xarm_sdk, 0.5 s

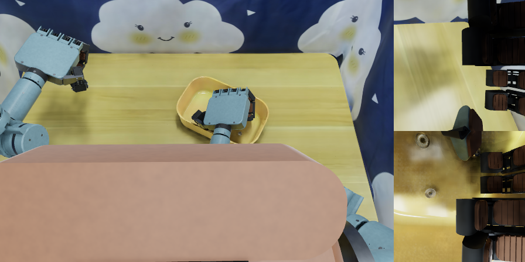R 476 -124 9, 0 -32 -95, -80 56 -19, 14, tips -71 -81 100, -70 -102 106, -48 -114 106, -14 -82 62, 5 -92 52. L 508 274 167, 2 15 -99, 100 9 4, 21, tips -72 82 101, -70 109 105, -48 122 106, -12 82 60, 8 91 52. Camera 8 -14 846, 44 -2 -90, -1 -100 1
right.set_servo_cartesian([475.7, -124.1, 8.6, -168.7, -15.3, -128.0])
right.set_gripper_position(80)
right.move_thumb(-70.7, -80.7, 100.2)
right.move_index(-70.2, -102.2, 106.1)
right.move_middle(-48.4, -114.3, 105.6)
right.move_ring(-14.1, -81.8, 62.5)
right.move_little(5.4, -91.9, 52.2)
left.set_servo_cartesian([507.7, 273.6, 167.0, 177.9, -8.7, 95.7])
left.set_gripper_position(119)
left.move_thumb(-71.9, 81.9, 100.6)
left.move_index(-69.9, 109.2, 105.3)
left.move_middle(-48.1, 122.1, 106.0)
left.move_ring(-12.1, 81.8, 59.6)
left.move_little(8.3, 91.3, 51.9)

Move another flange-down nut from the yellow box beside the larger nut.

right.set_servo_cartesian([477.6, -125.6, 7.8, -168.4, -15.1, -128.1])
right.set_gripper_position(44)
right.move_thumb(-70.2, -81.3, 99.3)
right.move_index(-69.8, -101.2, 105.4)
right.move_middle(-47.0, -110.6, 103.3)
right.move_little(5.4, -91.8, 51.9)
left.set_servo_cartesian([507.8, 273.8, 167.0, 177.9, -8.7, 95.7])
left.set_gripper_position(124)
left.move_thumb(-72.3, 82.3, 100.3)
left.move_index(-69.8, 108.9, 105.1)
left.move_ring(-12.1, 82.1, 60.2)
left.move_little(8.3, 91.3, 52.1)
